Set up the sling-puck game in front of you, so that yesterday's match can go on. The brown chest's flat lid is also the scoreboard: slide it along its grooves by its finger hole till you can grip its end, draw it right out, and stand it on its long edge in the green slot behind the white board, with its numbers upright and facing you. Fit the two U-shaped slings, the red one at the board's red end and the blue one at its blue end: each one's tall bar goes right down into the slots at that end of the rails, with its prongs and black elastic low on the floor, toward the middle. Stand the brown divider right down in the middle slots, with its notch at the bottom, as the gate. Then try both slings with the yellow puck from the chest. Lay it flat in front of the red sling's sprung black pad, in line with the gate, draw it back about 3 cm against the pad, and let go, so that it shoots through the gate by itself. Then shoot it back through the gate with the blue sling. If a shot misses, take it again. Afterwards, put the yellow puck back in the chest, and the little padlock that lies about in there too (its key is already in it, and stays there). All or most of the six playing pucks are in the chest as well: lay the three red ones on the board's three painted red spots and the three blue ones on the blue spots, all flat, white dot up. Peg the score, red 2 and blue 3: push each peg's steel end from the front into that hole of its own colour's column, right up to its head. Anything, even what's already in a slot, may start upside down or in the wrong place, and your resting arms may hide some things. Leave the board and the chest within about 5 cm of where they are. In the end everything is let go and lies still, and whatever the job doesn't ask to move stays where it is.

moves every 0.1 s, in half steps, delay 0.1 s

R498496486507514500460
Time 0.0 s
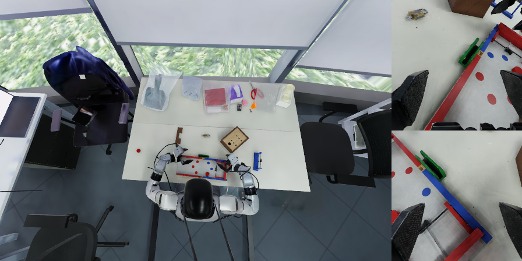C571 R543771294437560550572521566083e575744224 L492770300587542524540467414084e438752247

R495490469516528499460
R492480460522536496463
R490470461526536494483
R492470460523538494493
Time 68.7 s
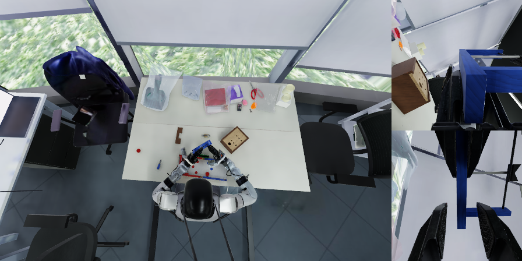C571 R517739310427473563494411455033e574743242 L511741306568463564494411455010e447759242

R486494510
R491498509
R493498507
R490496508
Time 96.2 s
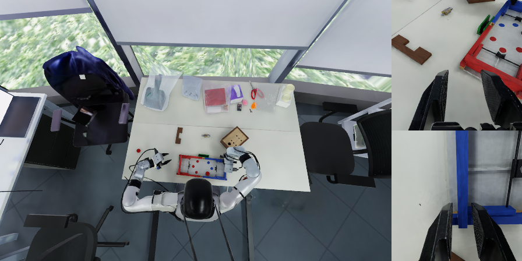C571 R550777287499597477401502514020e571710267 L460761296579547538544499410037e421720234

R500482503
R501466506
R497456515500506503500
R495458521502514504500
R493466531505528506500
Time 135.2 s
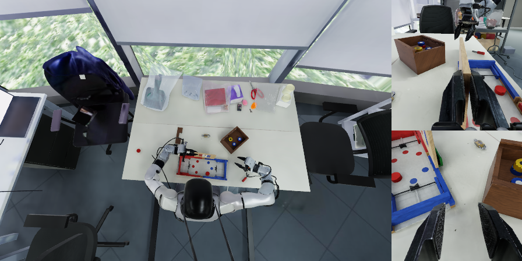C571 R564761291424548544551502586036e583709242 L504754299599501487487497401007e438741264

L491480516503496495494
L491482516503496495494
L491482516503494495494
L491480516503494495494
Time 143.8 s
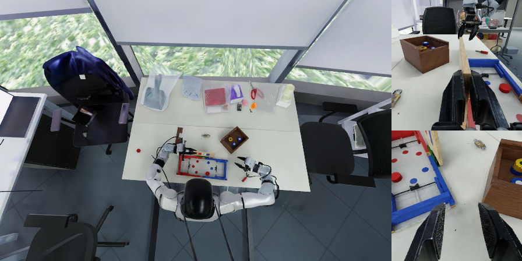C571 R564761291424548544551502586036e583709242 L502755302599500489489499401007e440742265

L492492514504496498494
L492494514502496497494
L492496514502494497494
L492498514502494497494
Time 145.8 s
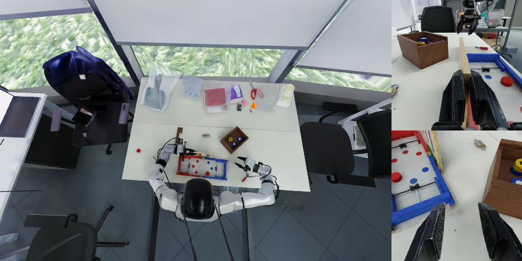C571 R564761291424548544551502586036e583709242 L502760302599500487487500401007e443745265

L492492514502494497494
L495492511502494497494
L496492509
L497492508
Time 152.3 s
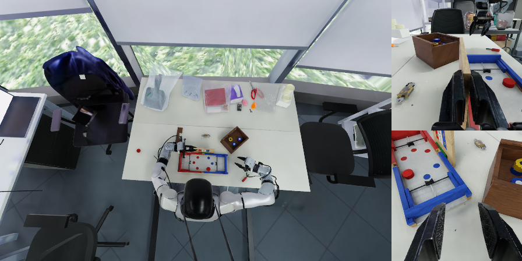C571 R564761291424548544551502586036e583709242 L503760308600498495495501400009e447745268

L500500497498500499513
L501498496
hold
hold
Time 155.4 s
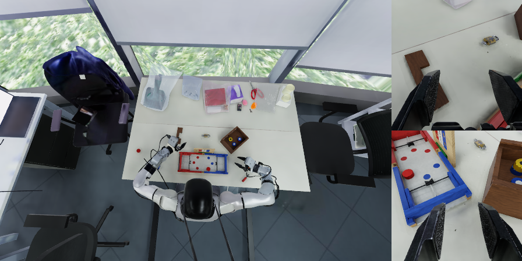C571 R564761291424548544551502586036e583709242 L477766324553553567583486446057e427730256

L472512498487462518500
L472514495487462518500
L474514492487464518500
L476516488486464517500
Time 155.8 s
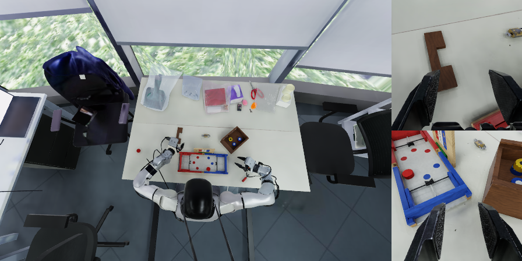C571 R564761291424548544551502586036e583709242 L473770322531564571594491467057e428731257

L478516487489466516500
L479516485490470515500
L482514487492476511500
L487510491494484508500
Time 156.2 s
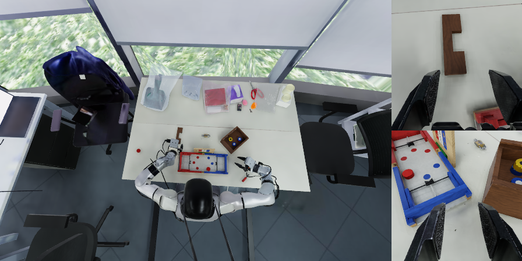C571 R564761291424548544551502586036e583709242 L470772320514570570599497483057e429733258

L493508500498492506500
L495510507499494504500
L496514512e512522504
L495514514500494503500e513524502
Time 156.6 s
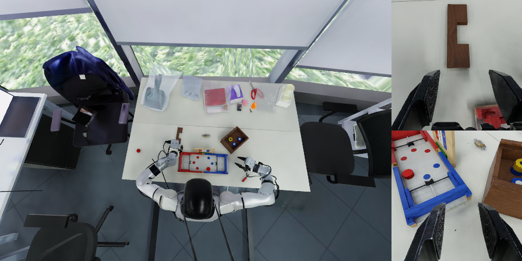C571 R564761291424548544551502586036e583709242 L470775319512572568599497486057e430735259

L491510516504494505500
L488504514504496505500
L490500510
L493498507
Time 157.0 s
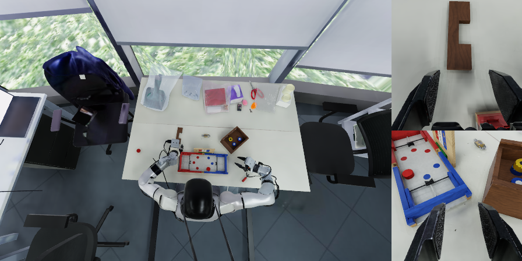C571 R564761291424548544551502586036e583709242 L470776321509572569599498488057e432737259

L494498505
L495496507
L495496507
L495496507
L495496507
L495496507
L497496505
L498498503
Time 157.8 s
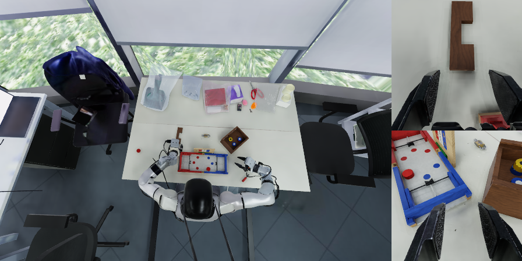C571 R564761291424548544551502586036e583709242 L469776321508572569599500488057e432737259

hold
hold
hold
L501510513
L501518523
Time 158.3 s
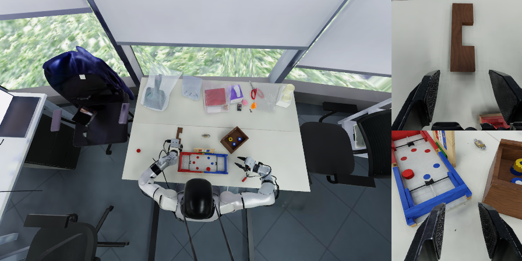C571 R564761291424548544551502586036e583709242 L469777322509571570599499488057e432737260

L502522526499502502500
L497518515
L499516512
L502514511
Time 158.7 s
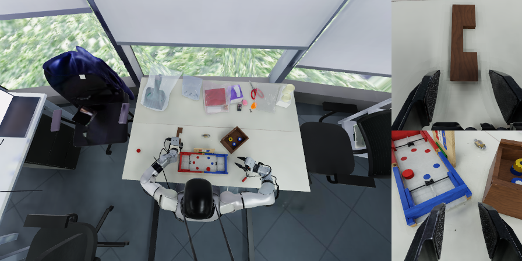C571 R564761291424548544551502586036e583709242 L469779325509572569599500488057e434738261

L502514514
L500510510
L500510510
L503510510
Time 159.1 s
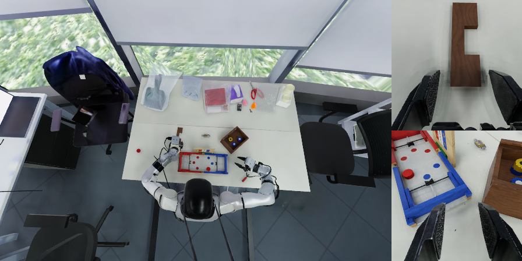C571 R564761291424548544551502586036e583709242 L469782327509572569599500488057e435739262

L503510510
L503506507
L502502504
L502498504
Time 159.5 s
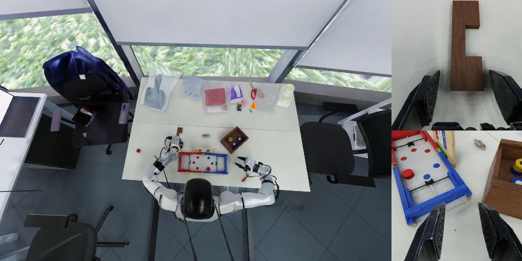C571 R564761291424548544551502586036e583709242 L469783328508572569599500488057e436740263

L503498502
L503498502
L504498501
L504498501
L504498501
L504498501500502500460
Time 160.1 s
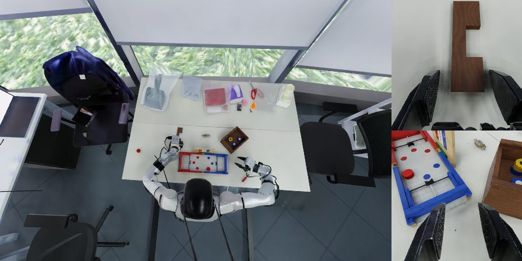C571 R564761291424548544551502586036e583709242 L469783328508572569599500488057e436740263

L504498501501502498460
L504500501500502500460
L503500500500502500465
L500500500500500500465
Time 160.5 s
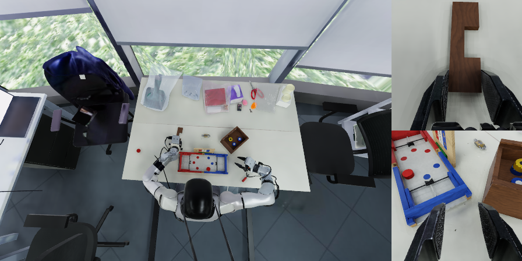C571 R564761291424548544551502586036e583709242 L470783328509572569599500487036e436739263

L500500500500500500465
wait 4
L500482500
L500464500
L507448493505506506490
L511442488510508510490
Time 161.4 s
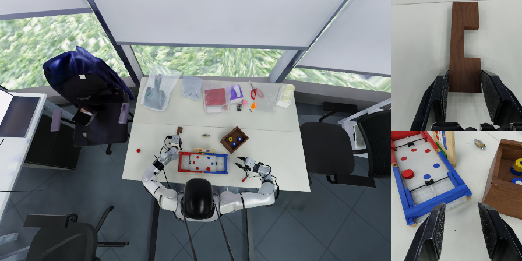C571 R564761291424548544551502586036e583709242 L469778328508571570599502486036e435738263

L515446482519516518490
L519450477524522522490
R480486518496492502496 L518458478526522523490
R460474536491486506500 L515468479522520521490
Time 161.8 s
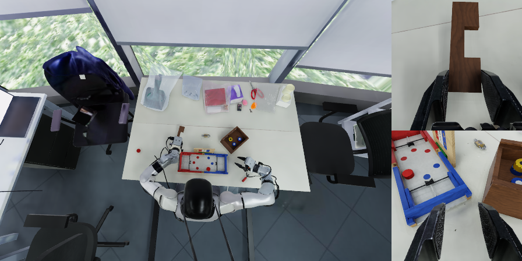C571 R563761292424548544551502586035e583709243 L472770325509563577596515477036e433735262

R445468544487482508500 L513472482519518518490
R440472541484480506500 L510474482519518518490
R436472538483478503500 L511474481518518515490
R434470539483476503500 L508474481520518517490
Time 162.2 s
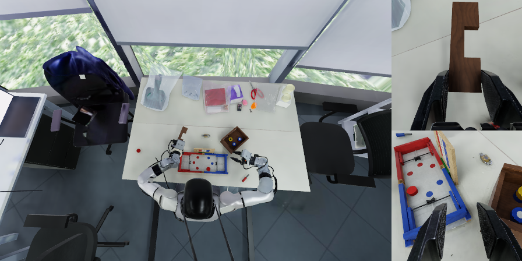C571 R551754301416547528538512592033e581708248 L474764322513553584590529468036e431733260

R458482525487486501500 L506482487514512512490
R458480522488484499500 L508482489515514510490
R447474524490478498500 L508480486516516511490
R436468528491474496500 L509476484518518513490
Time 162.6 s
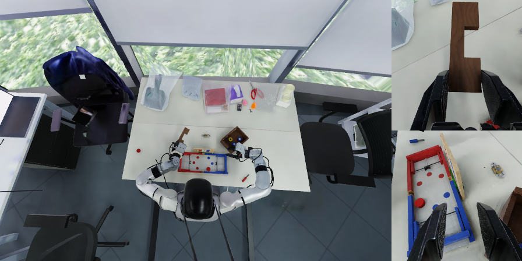C571 R542751305414549514526519595033e578708256 L476760320517546587585538463036e429731258

R435468523489474492500 L513470482522520513490
R433466519488470486500 L515468479526524516490
R449474513491476489500 L511474484521518512490
R453476508493476483500 L514470483522520513490
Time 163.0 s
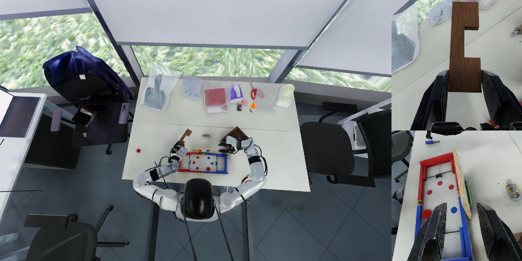C571 R532747308416554498513524596033e573706264 L477755317524537590577549460036e427729256

R449472506493474478500 L517468480524524514490
R440472502496468471500 L516464474532528517490
R451478497497472466500 L520462475533530516490
R461484492501476464500 L523462474533530516490
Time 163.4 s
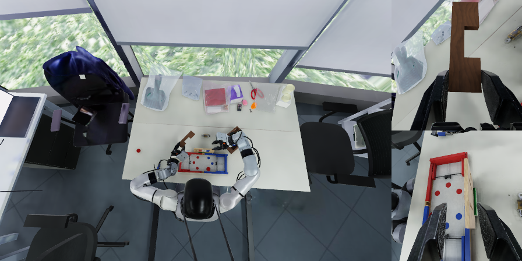C571 R522743308426565482500527596033e565702271 L480749314534525591566562458036e425725253

R465486490505476462500e457470519 L524462473533528516490
R474490489509480460500 L525468471533528516490
R473490486512480459500 L523472470536528515490
R477490484516484460500 L526476470535528517490
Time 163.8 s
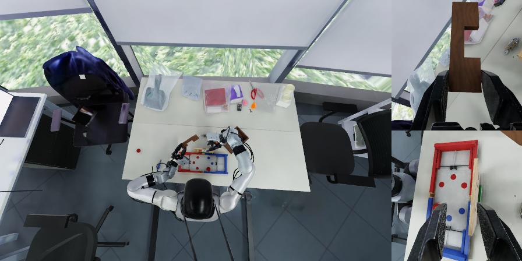C571 R517741305445580475493525596033e558697273 L483743310547510588553576463036e423721250

R483496483517486458500 L526478470535526517490
R488500479522490459500 L527486468536524518490
R489504478523490457500 L529494466535522520490
R491508474526494460500 L534506465536518523490
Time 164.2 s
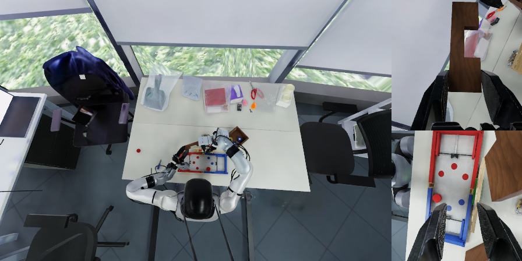C571 R515741301470594483492515598033e553689272 L488739305559496580538590477036e423723249

R492512470528494461500 L541514463536516523490
R483520471521492473500 L553532456530514523490
R474522474514488488500 L559544454521510522490
R461516480508484499500 L554544457510510517490
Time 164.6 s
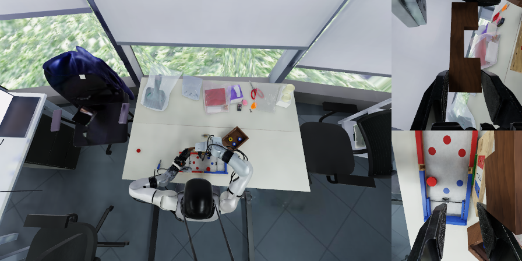C571 R519746299490599494501506600033e552686271 L492741303559487579526597497036e425729250

R452500481504478508500 L550544460501510513490
R444488483501474513500 L546546462493512510490e521552491
R441482483500474514500 L548546463489510505490e522552489
R438478484500472517500 L547546465487512505490
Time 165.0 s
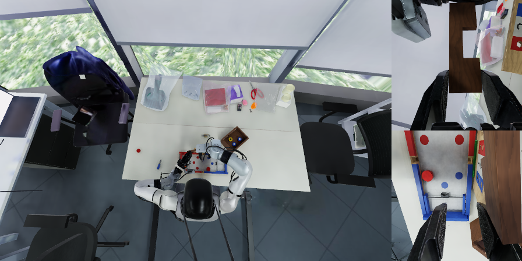C571 R522749299495600495505505600033e551687271 L494744301556483581520598507036e428738250

R435476484502472518500 L547548467484514506490
R432476482500470517500 L546550466481516506490
R432476482499468519500 L547552465478518507490
R431476481499468519500 L547554465477518506490
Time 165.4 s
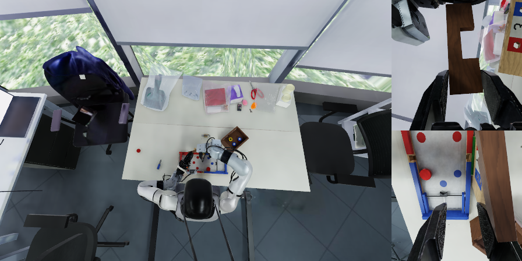C571 R523749300496600496507504600033e551687271 L495745301553481583517598512037e431742250

R429476479499468519500 L548556463477518506490
R429474479501468520500 L547554465475520504490
R429474479501468520500 L544552465475522504490
R429474479499466519500 L542548464473522503490
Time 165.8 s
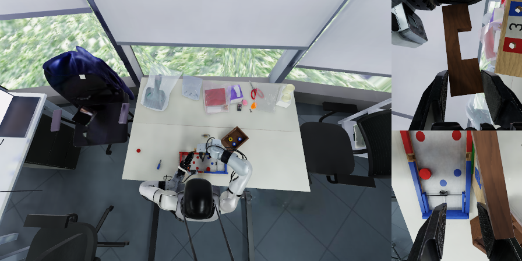C571 R522750299495600496506504600034e551687272 L496748301552484584513598511038e432744250

R431474483499468519500 L541536465477522498490
R500500500500500500500 L500500500500500500490
R500500500500500500500 L500500500500500500490
R497500498 L500498497
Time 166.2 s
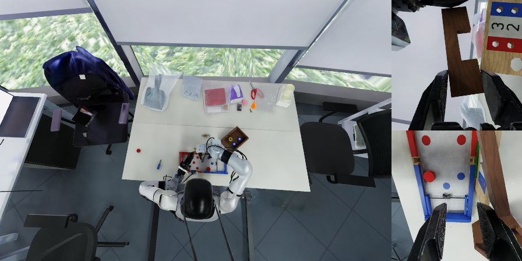C571 R522750298492599493506508600033e552688272 L497751301554489583510599507038e432744250

R495494504504496498500 L500496497
R497494505 L502500494
R497494505 L502502494
R497494505 L502502494
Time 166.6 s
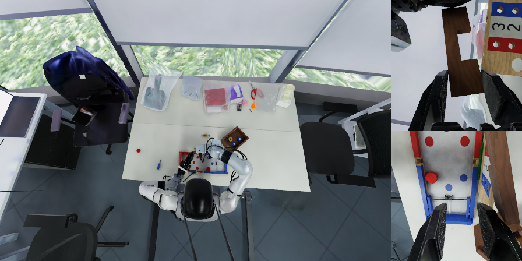C571 R521751297493599492505508600033e552687271 L497751301553488584511599508038e432744250

R500476503 L502502494
R504458501 L502502494
R503438500506494499500 L502502494
R499430502507492497500 L502502494
R472438512515478493500 L501502496
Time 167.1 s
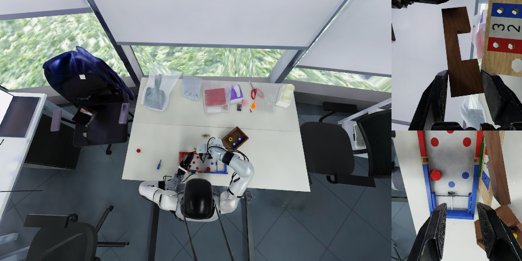C571 R521741296492599493501507600033e550684269 L497751301553488584511599507038e432744250

R449454523519470491500 L501502496
R452472523517474493500
R454480524515478496500
R457488523515478496500
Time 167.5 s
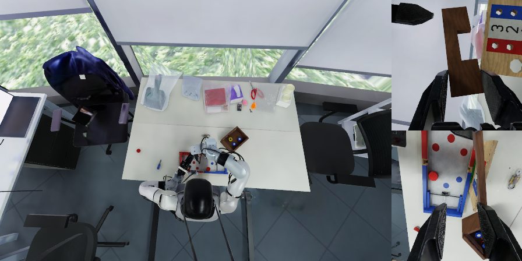C571 R514738298496600497488502599033e545682269 L497751301553488584512599507038e432744250

R454492524516476494500
R462490522515482496500
R476490517511488498500
R482496515510492500500
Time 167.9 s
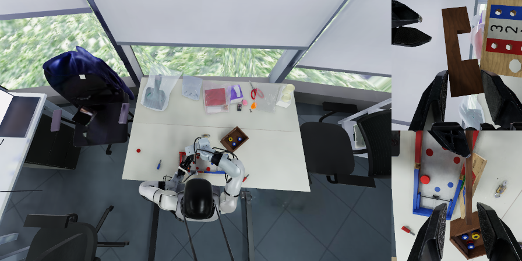C571 R507738300499600502477498597033e540682270 L497751300553488584512599507037e432744250

R488502514508494499500
R488508514508494499500
R488508514508494499500
R488506514508494499500
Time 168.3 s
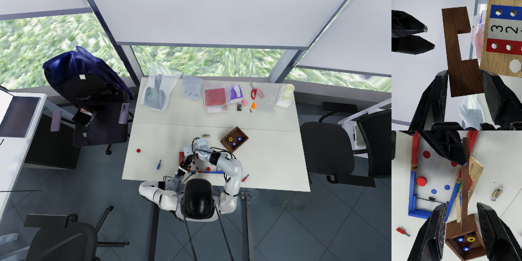C571 R506740301499600503474497597033e539683271 L497751300553488584512599507037e432744250

R488506514508494499500
R491502513507496500500
R494498513507498500500
R495494511507498500500
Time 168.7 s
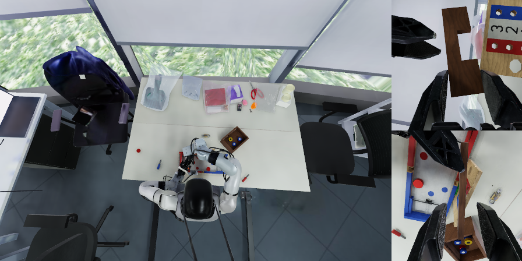C571 R504742302499600504472496596033e538684272 L497751300553488584512599507037e432744250

R496494509506498499500
R499494509506498499500
R499494509506498499500
R499494509506498499500
